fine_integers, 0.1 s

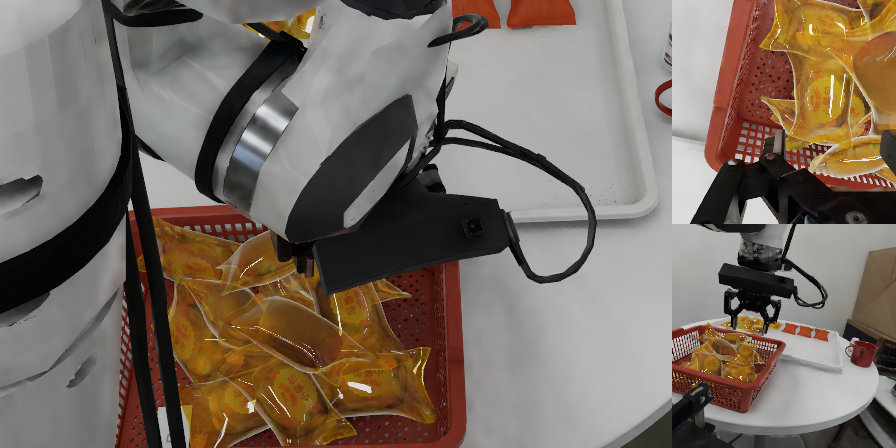R 438 -30 144, 14 19 -97, -47 88 11, 74. Camera -97 -209 855, 61 21 -76, 19 -97 -12
43787,-2990,14377,-6980,28698,2339,7421

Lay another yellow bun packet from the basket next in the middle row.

43934,-2958,14010,-7043,28714,2570,7400
